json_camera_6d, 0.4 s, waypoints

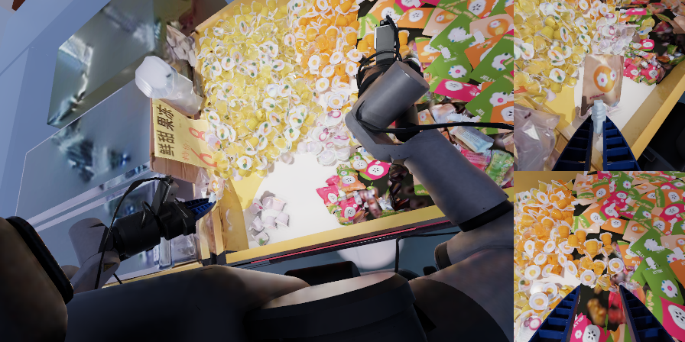R 322 -255 653, 40 -54 74, 88 1 -47, 51. L -124 86 711, 76 -28 59, 65 41 -65, 11. Camera 853, -49 -25 -84
{"right": {"position": [0.322, -0.255, 0.653], "rotation": [-0.246, -0.840, -0.484, 0.882, 0.014, -0.472], "gripper": 0.051}, "left": {"position": [-0.124, 0.086, 0.711], "rotation": [0.059, -0.870, -0.489, 0.646, 0.406, -0.646], "gripper": 0.011}}

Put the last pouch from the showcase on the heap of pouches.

{"right": {"position": [0.322, -0.255, 0.653], "rotation": [-0.246, -0.840, -0.484, 0.881, 0.014, -0.473], "gripper": 0.052}, "left": {"position": [0.025, 0.051, 0.726], "rotation": [0.208, -0.786, -0.581, 0.567, 0.582, -0.583], "gripper": 0.003}}
